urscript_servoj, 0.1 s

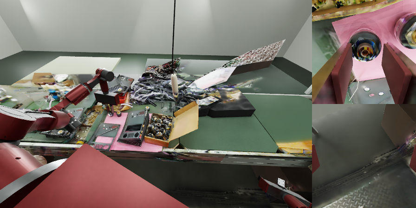R joints 110 -78 -86 -77 18 54 -9, 613 -408 -84, 70 3 -71, 2 -100 -2, 92. L joints -121 -54 107 -81 -45 108 -21, 527 646 54, -8 -6 -99, 20 -98 4, 29. Torso joints 553. Base. Head 28 40. Camera 83 30 704, 67 36 -65, 48 -88 1
servoj([1.9161, -1.3564, -1.4985, -1.3432, 0.3139, 0.9354, -0.1628]) # right
rq_move(1) # right
servoj([-2.1097, -0.9386, 1.8601, -1.4156, -0.7805, 1.8838, -0.3601]) # left
rq_move(175) # left
set_torso([0.553])
set_base([0.000, 0.000, 0.0000])
set_head([0.4973, 0.6992])

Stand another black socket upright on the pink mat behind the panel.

servoj([-2.1522, -0.9470, 1.9228, -1.4796, -0.8041, 1.9773, -0.3288]) # left
rq_move(178) # left
set_base([0.000, 0.000, 0.0004])
set_head([0.4958, 0.6978])
